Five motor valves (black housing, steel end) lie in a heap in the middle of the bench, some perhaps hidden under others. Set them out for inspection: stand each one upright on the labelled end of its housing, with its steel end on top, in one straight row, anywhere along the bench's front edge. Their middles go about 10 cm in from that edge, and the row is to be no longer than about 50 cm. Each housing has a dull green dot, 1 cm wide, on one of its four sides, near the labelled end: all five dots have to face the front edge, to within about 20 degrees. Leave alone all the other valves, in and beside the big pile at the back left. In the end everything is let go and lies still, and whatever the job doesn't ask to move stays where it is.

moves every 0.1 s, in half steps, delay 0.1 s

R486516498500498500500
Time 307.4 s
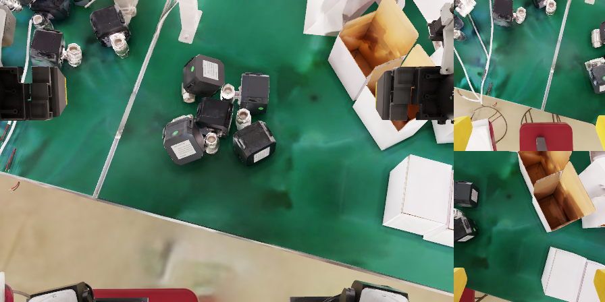C569 R574640323501587550600498501094 L437641322501587549600499500094

R469532495500496500500
R439560491500488500500
R416572487502482500500
R399592483502474500500
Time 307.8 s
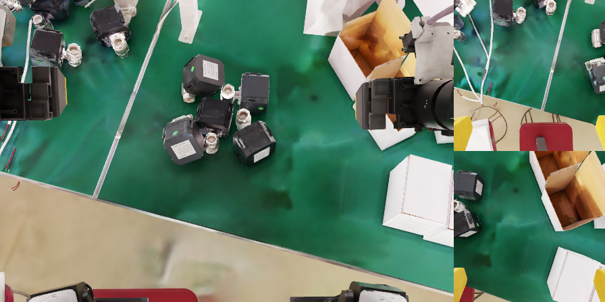C569 R567649323497588547600498508094 L437641322501587549600499500094

R394604486500470500500
R390616484496468498500
R390622486492466497500
R394622488494468497500
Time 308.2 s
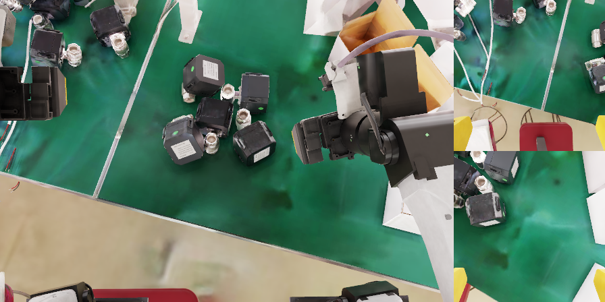C569 R547669321488589544595498530094 L437641322501587549600499500094

R399622493496470496500
R422614507496478496500
R443602516496486498500
R468574524
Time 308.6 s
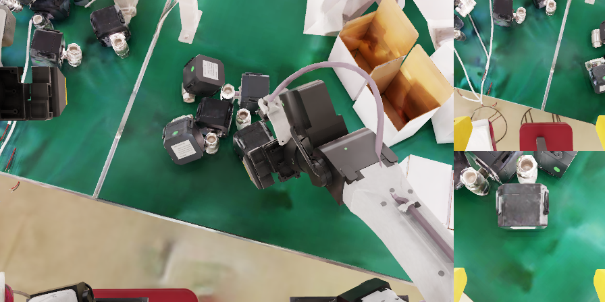C569 R530690321481590539588498548094 L437641322501587549600499500094

R480552522500498500500
R490526515
R495510507
hold
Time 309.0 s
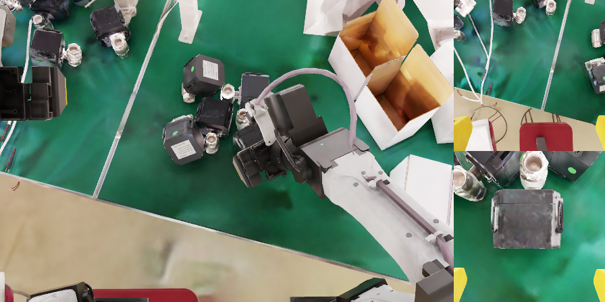C569 R527698324481590538587498549094 L437641322501587549600499500094

R496498502
R496498502
R496498502
R496498502
hold
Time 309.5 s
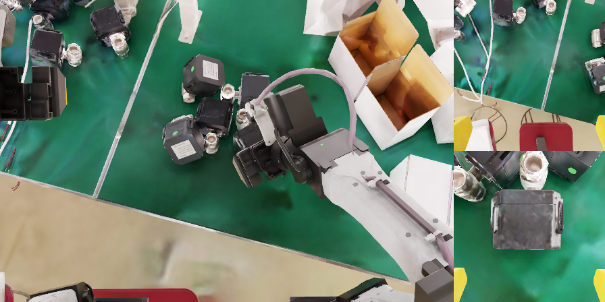C569 R527698325480590539587498549094 L437641322501587549600499500094

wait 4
R495506507
R489512511498502502500
R486536520
R483554526494502503500
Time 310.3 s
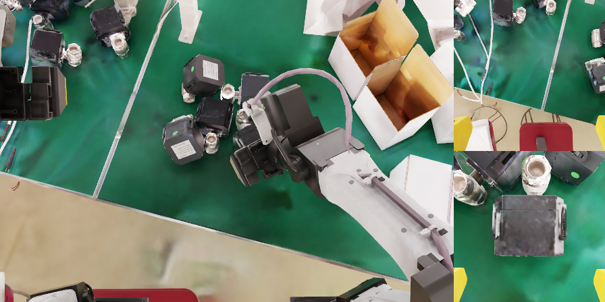C569 R526700326480590540587498549094 L437641322501587549600499500094

R483564524492502503500
R486566516492500501500
R489552511
R493540507
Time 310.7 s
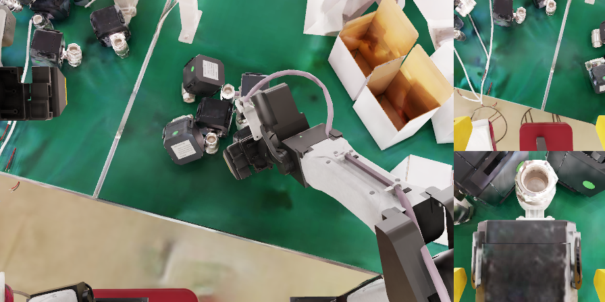C569 R523709331480590539588498548094 L437641322501587549600499500094

R494528505
R494524503
R496516500496500502493
R498512496496500500493
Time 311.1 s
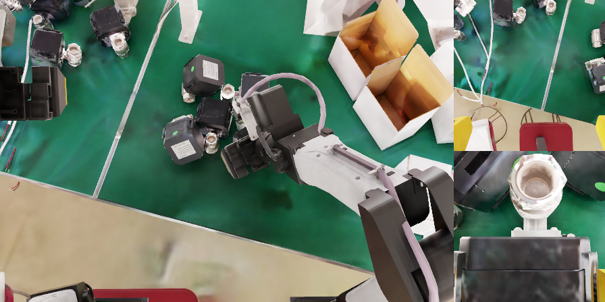C569 R522714333480590539588499548092 L437641322501587549600499500094

R498506496498500502490
R498506496498500502493
R498506496496500502489
R498506496496500500492
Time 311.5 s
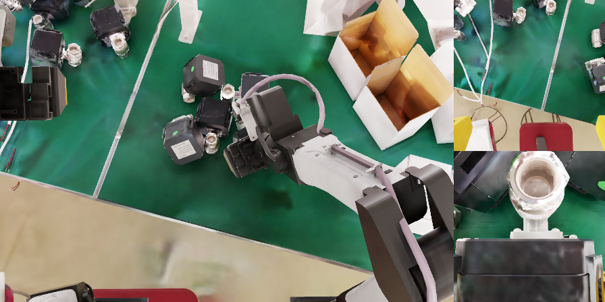C569 R522714333480590539588499548079 L437641322501587549600499500094

R498504496498500500473
R498502498498500502477
R498500500498500502485
R498500500498500500485
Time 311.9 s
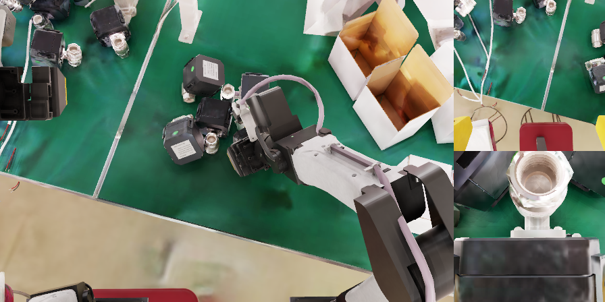C569 R522715333480590538588499548066 L437641322501587549600499500094

R495472507502498504485 L510524497492516497464
R491444513507500505490 L518548496485530492464
R492420515509500505490 L539576488480562482484
R490396519513500507490 L557590484483588472500
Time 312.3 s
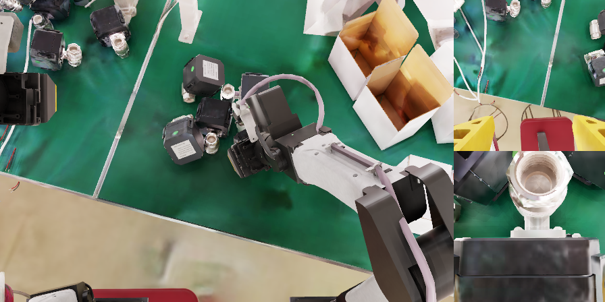C569 R523715331482592534588500548066 L438645321505590544600497493059

R485360532519500510490 L578586479497610456500
R481330542525500511490 L590572478516620442500
R475324543528470515490 L594546481542614431500
R474330537526440517490 L591522488564604422500
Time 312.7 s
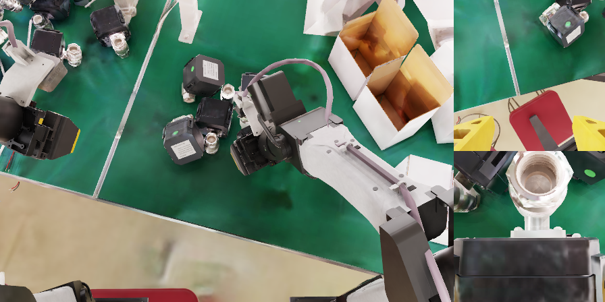C569 R523702329482594530587501549066 L446662315542588522582474450059

R461366525526410519490 L582494499590584419500
R449396516531394521490 L570478512608564419500
R432416506537384524490 L575464522628554437500
R427428498539382528490 L584456527646546455500
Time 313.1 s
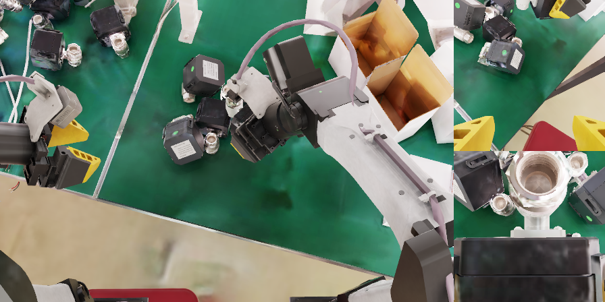C569 R519688330465591524564504577066 L458668312580557520542471414059

R425432496546384533490 L581456525622532474500
R425430494551386539490 L580452513587524482500
R422430491553398540490 L561458507545512485500
R422432489551408543490 L547472503512504483500
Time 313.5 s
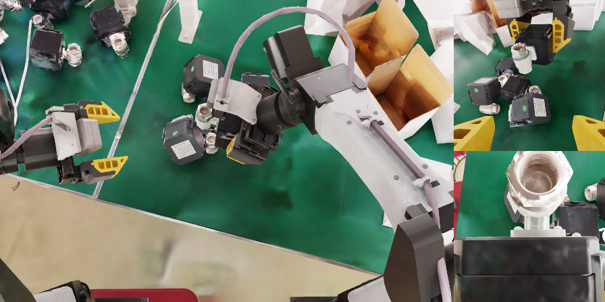C569 R509684328445583510515498599066 L468667316589535530522526406059

R430438488542428537490 L528480499496498482500
R435440491538444534490 L518480496490498483500
R451444495529462527490 L511480495492500485500
R466448502521476522490 L511480495497502488500
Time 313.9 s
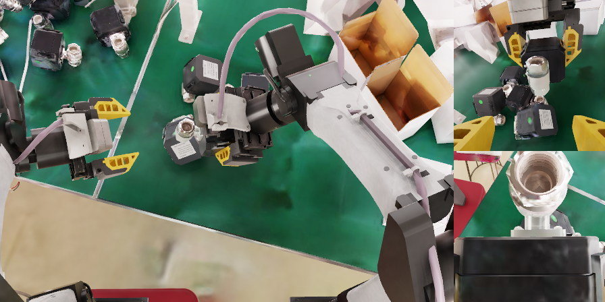C569 R502682325433574501484485597066 L471666317589532532523527407059

R479452506516484518490 L511480495501502490500
R481454508514488517490 L511480495501502490500
R481456510512490515490 L511480495501504490500
R483456510512492515490 L508484497503502492500
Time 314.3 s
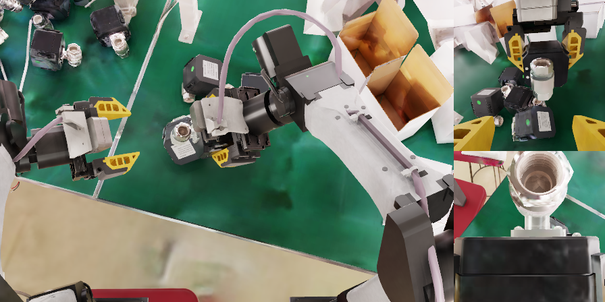C569 R500681324431572499479481596066 L472665317590531531524525406059

R487462508510494513490 L506488497504502496500
R492478503505496507490 L504492498
R496484502505498506490 L502496500
R498488502
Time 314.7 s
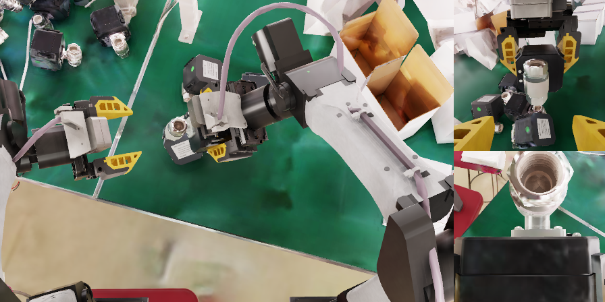C569 R498677325427569499477477594066 L473664317591528531524526406059

R500494502
R502496502
R502496502
R502496500
R502496500
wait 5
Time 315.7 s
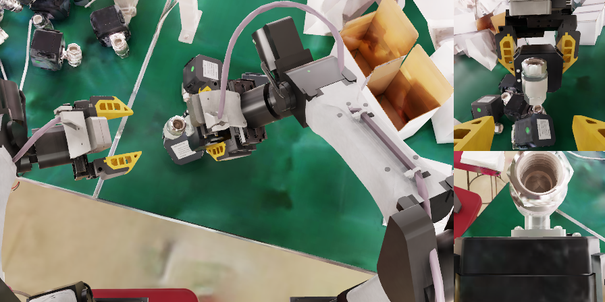C569 R498676325426568499477476594066 L473664317591528531524526406059

hold
hold
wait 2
L508502501500500502500
L518506502499502506500
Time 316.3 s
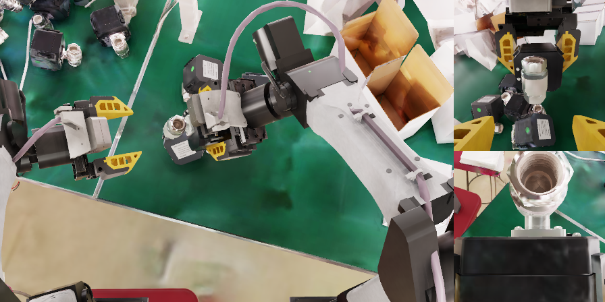C569 R498676325426568500477475594066 L473663317591528531523527407059

L534512500494498505500
L544520499489494505500
L548526499479490496500
L547532503474486487500
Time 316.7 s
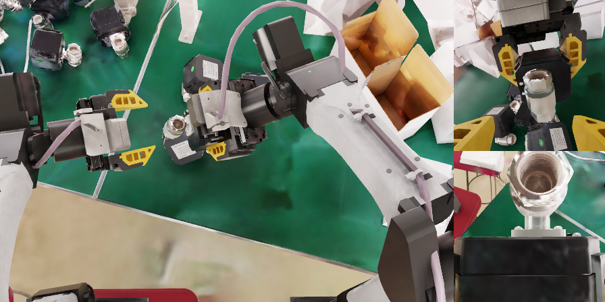C569 R498676325426568500477475594066 L479663319591528532519540410059

L543538505468486487500
L541540503461488490500
L531534509467488496500
L523534511473490497500
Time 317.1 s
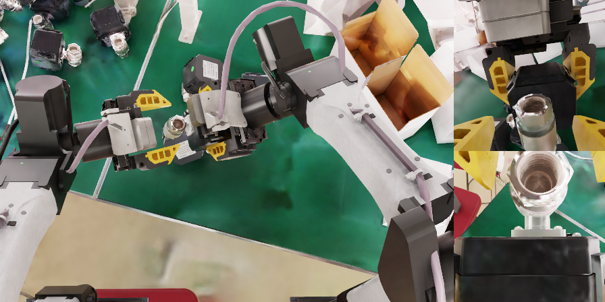C569 R498676325426568500477475594066 L488664321591524532522537410059

L515536510476490499500
L511536509480490500500
L505532506484492502492
L498530504486494502492
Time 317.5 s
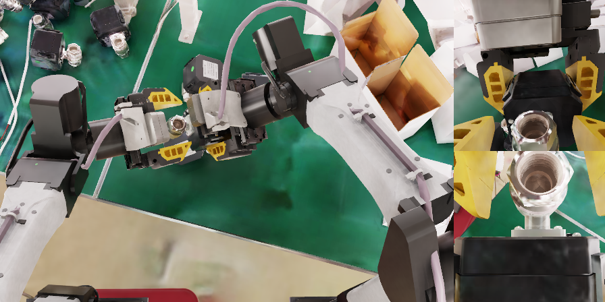C569 R498676325426568500477475594066 L492665322591525533524532408057

L496528504488494501488
L496526502488494501492
L498526502488494503489
L498526502490496503492
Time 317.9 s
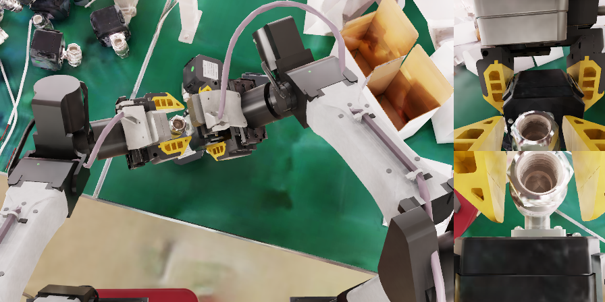C569 R498676325426568500477475594066 L492666322591525533525530408041

L498520502492496503473
L498514500494498501476
L498508500496498500484
L498508500500500502484
